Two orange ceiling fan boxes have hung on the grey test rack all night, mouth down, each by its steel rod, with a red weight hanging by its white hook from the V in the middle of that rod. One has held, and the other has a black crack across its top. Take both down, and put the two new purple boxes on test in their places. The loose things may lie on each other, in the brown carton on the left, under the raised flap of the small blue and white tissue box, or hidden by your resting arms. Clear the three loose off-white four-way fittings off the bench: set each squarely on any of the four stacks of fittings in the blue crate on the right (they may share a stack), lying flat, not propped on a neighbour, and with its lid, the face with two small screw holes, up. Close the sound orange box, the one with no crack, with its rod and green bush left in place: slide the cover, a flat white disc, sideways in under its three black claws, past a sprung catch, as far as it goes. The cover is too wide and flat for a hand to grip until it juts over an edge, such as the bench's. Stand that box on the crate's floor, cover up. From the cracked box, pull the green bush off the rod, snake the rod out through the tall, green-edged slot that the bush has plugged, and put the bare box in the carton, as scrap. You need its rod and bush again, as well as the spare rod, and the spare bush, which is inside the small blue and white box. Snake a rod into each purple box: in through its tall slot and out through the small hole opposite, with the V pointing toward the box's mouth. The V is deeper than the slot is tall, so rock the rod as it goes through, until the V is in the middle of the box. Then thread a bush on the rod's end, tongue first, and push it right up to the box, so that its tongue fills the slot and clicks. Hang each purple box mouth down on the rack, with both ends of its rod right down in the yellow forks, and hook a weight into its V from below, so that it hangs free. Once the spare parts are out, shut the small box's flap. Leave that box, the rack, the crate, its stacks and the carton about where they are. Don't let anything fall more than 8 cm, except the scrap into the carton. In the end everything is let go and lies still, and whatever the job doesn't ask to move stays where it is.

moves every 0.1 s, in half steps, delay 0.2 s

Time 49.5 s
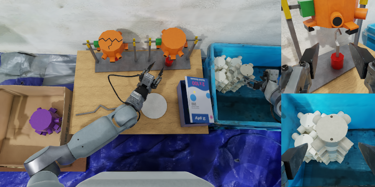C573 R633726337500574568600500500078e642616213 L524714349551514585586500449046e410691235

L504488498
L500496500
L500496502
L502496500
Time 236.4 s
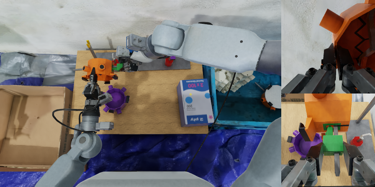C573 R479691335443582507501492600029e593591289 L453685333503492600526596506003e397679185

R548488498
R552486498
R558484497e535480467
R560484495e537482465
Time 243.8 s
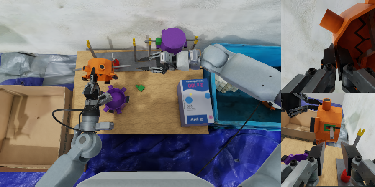C573 R494687336403525504498475597026e620627272 L453685333503492600526596506003e397679185

R488502499
R478504500
R458510497500500502500
R444516498
R448518498
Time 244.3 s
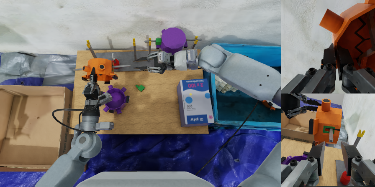C573 R491687336403524504498474597026e618627273 L453685333503492600526596506003e397679185

R458514501e479526516
R472510504e487522507
R478506502
R490506501500500500474
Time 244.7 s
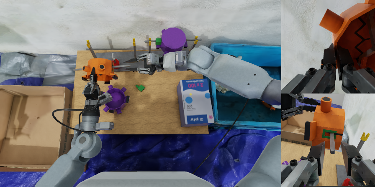C573 R481689336403523504498474597026e614631277 L453685333503492600526596506003e397679185

R498506500500500500474
R500504500500500500484
R500502502500500500494
R500502502500500500493
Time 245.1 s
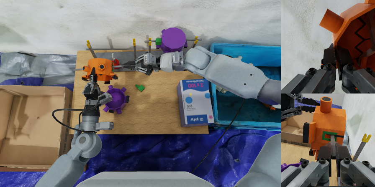C573 R479690336403523504498474597007e613632278 L453685333503492600526596506003e397679185

R502502500500500500493
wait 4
R508498499482506499493
R514494497466510501493
R518492495478508500493
R518492495496504500493
R515492493500504500493
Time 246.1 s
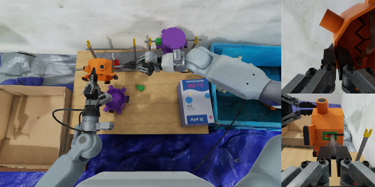C573 R481690336403523505502488599007e614632277 L454685333503493600526596506003e397679185

R515492493
R514492501500498500493
R513492507500494500493
R513492517498492498494
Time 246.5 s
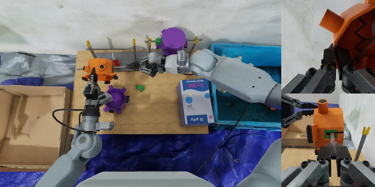C573 R484689335403523507504489599007e617631274 L454685333503492600526596506003e397679185

R512492521498490498494
R510492521498488498494
R510492521498488500494
R510492523500488500494e477510518
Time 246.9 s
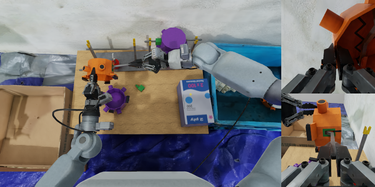C573 R487688337403524500498491600007e615631276 L454685333503492600526596506003e397679185

R510492523500490498494
R506492524498490498494
R506494526496490498494
R508494523498490500494
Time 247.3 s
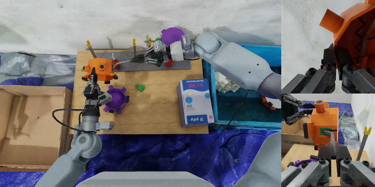C573 R489687341403525492490492599007e610632280 L454685333503492600526596506003e397679185

R508494519500492500494
R505494514
R505496510500498500494
R506494506
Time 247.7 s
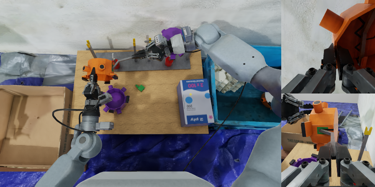C573 R490686344404525485483494598007e605633284 L454685333503492600526596506003e397679185

R510494501500502500494
R514494495502506500494
R515494489502506500494
R515494485502508500494
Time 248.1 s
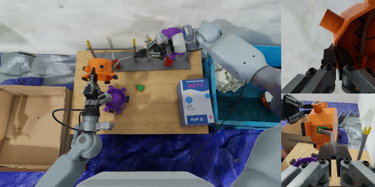C573 R492686345404525486484494598007e606632283 L453685333503492600526596506003e397679185

R515494483502510500494
R518494478504512502494
R520492474504512502494
R523492464504516502494
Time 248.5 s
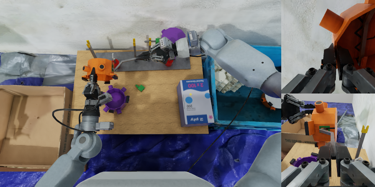C573 R495686342403525492490492599007e613631277 L453685333503492600526596506003e397679185

R525494456504520502494
R537490465502514502494e551500434
R544486478500506502494e536502449
R550482492
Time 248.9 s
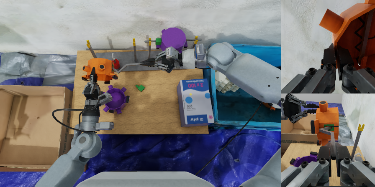C573 R500685335403524504502489599007e623629267 L453685333503492600526596506003e397679185

R554480494
R562478497
R570474502
R572474502
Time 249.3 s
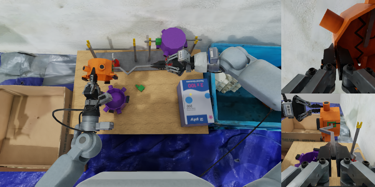C573 R511683333403524505503490599007e629628259 L453685333503492600526596506003e397679185

R570472502
R570472502
R570472502e515500467
R562476503e512502471
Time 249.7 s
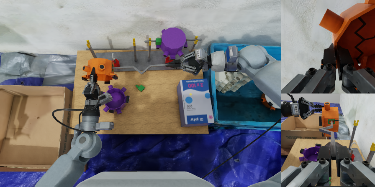C573 R525679332403524505503490599007e633626252 L453685333503492600526596506003e397679185

R552482502
R528488500
R508492503
R496492500
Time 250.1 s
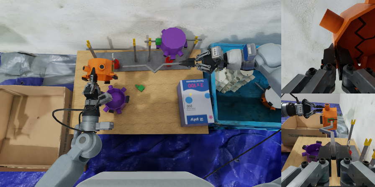C573 R537676332403524506503490599007e635625247 L453685333503492600526596506003e397679185

R496492500
R496492500
R496492500
R496494500
R498496500
R498496500
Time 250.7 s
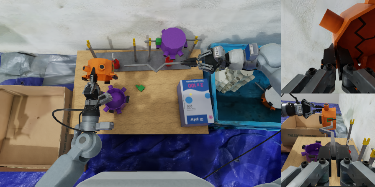C573 R538676332403524506504489599007e635625246 L453685333503492600526596506003e397679185

hold
hold
hold
hold
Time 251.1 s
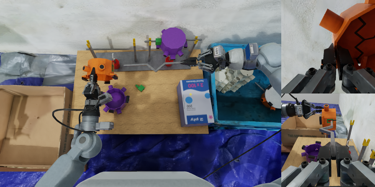C573 R537675332403524506504489599007e635625247 L453685333503492600526596506003e396678185

L488504497496498500498
L475508492492496501498
L445520484482492499498e501478458
L420528478472490500498e498466444
L396532474468486499498
L385530471466486501498
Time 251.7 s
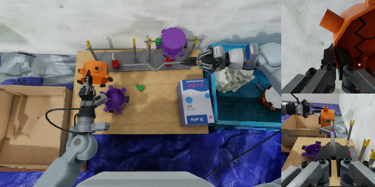C573 R537675332403524506504489599007e635625247 L446688330499502600526597498003e395675181

L383532469464486503498
L383530471464486503498e497462458
L383530471466484501498e509478463
L377528470466482501498
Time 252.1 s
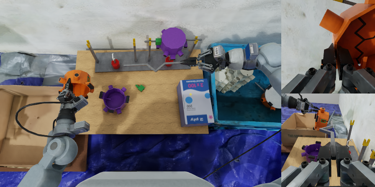C573 R537675332403524506504489599007e635625247 L426695325490525596527594478003e390664173

L379530471464484503498
L382530473464486503498e484482503
L377534472464486503498e489494509
L376534474466484501498
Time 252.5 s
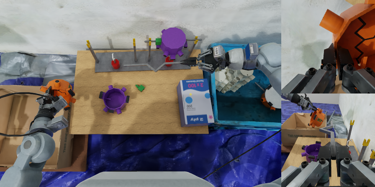C573 R537675332403524506504489599007e635625247 L400704317480553583531583454003e387657170

L382538477468484501498
L386544475468484503498
L412564479476488502498e488508527
L437578487484492501498e508532519
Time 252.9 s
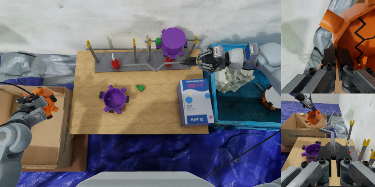C573 R537675332403524506504489599007e635625247 L378712311472571565536570439003e383655174

L471600488488494497498
L483602493492496499498
L494608494
L496614494e541560505
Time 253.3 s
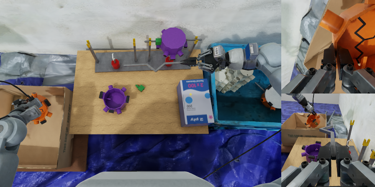C573 R537675332403524506504489599007e635625247 L367726309468577556539564434003e383658178

L500610494e546564504
L502602496
L498584498
L498576496
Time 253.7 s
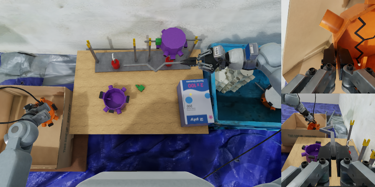C573 R537675332403524506504489599007e635625247 L367747309468577555539564433003e389668180

L498556498e527530506
L500540498e526526504
L500522498500500498533
L500510498500500498533
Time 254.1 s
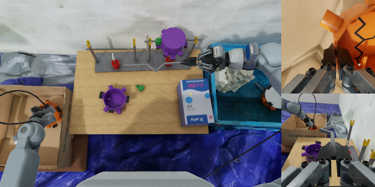C573 R537675332403524506504489599007e635625247 L367759309468577555539563433003e393674181

L498504498500500500525
L500506496498500498508
L502508494
L502508494
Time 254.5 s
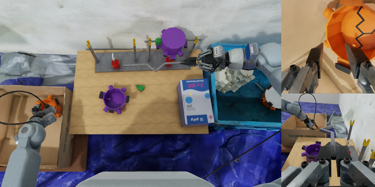C573 R537675332403524506504489599007e635625247 L366760309468577556539564434034e394675182

L500504496
L502504498
hold
hold
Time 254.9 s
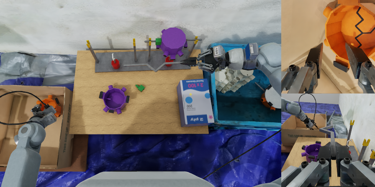C573 R537675332403524506504489599007e635625247 L367761309469578555539563433035e394675182

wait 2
L502492496
L505486490
L510462479
L518444471
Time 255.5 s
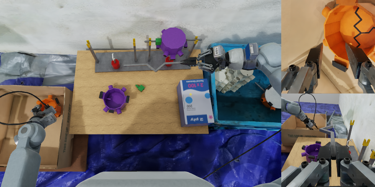C573 R537675332403524506504489599007e635625247 L367761308469578555539563433035e394674181

L514416479e507478459
L513398485e505480465
L506376496
L504368498
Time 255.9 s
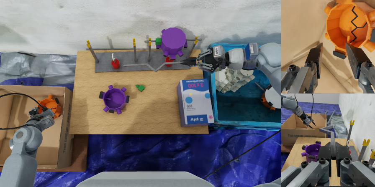C573 R537675332403524506504489599007e635625247 L370749303470579554540562432035e394670175

L504370504
L508378505502504500500e494488496
L523394510499512488500e493498509
L531400518498518480500
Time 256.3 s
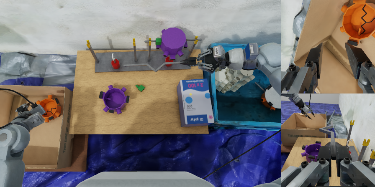C573 R537675332403524506504489599007e635625247 L371726301470579554540561432035e390664172

L557438536493534460500
L586474549487550443500
L587498555478556446500
L593510557472560454500e395402645
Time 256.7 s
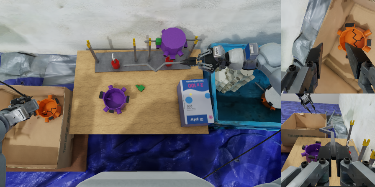C573 R537675332403524506504489599007e635625247 L385711305503585552537547420035e384661180

L600522550473554468500e402370650
L591536539473544484500
L611544531473536494500
L634542540476536498500e534564650
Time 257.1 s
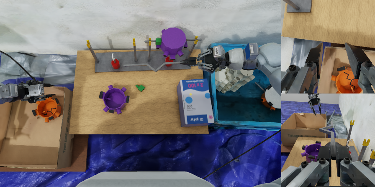C573 R537675332403524506504489599007e635625247 L406711316546585527512524404035e369648207

L642536543480530500500e547572639
L632530540486522501500e548554619
L617530533490514503500
L612536525488510505500
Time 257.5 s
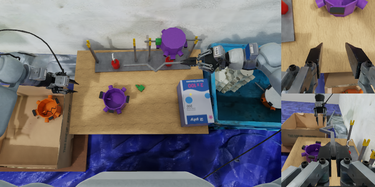C573 R537675332403524506504489599007e635625247 L429720321550586503492508401035e373654232

L614534521488508505500e549522582
L604532522490506505500e542506579
L568524517494506504500
L545518510496504502500
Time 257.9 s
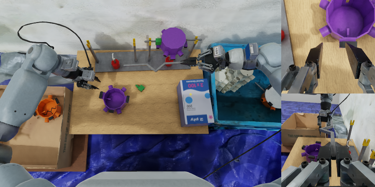C573 R537675332403524506504489599007e635625247 L451726326547588493485500401035e382661248

L517508507e504488520
L508502501e495486510
L496502502
hold
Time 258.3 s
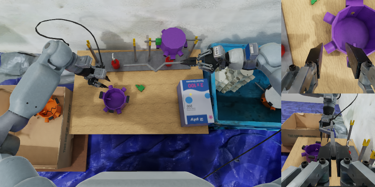C573 R537675332403524506504489599007e635625247 L460729327546588489482497402035e386661256

hold
L504508502
L508516499
L518536495
L527554492e503494510
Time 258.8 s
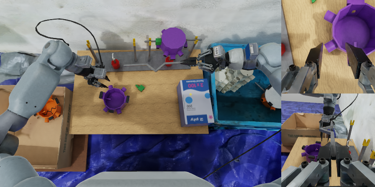C573 R537675332403524506504489599007e635625247 L460730328546588490483498402035e386660256

L529558490e503492512
L519552490
L522544494
L523542492
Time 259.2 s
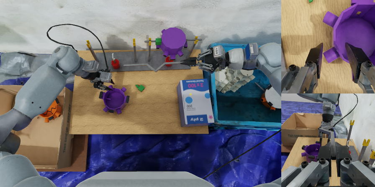C573 R537675332403524506504489599007e635625247 L464739327546588490483497401035e387660257

L516532495e504500506
L512524495e501494508
L506512500502500500466
L502504500502500500466
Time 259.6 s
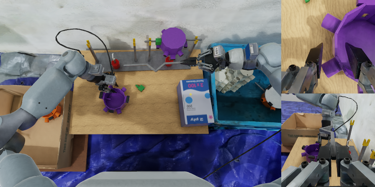C573 R537675332403524506504489599007e635625247 L468746326546588489483497402035e389662259

L502500498500502500477
L502500498500502500493
L500500498500500500495
L502500498500500500495
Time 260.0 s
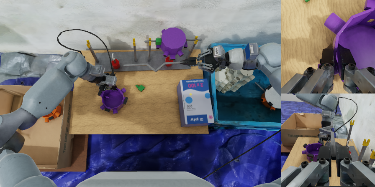C573 R537675332403524506504489599007e635625247 L468747326546588490483498401006e389661259

L502500498500500500495
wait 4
L500500500500500500517
L500500500500500500517
L500500500500500500514
hold
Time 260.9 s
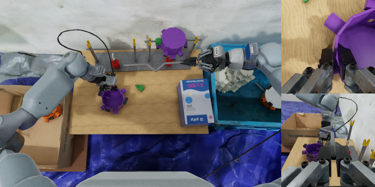C573 R537675332403524506504489599007e635625247 L469747326546588490483498402013e389661259

hold
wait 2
L500500500502504506500
L500500500503506512500
L504498500505512518500
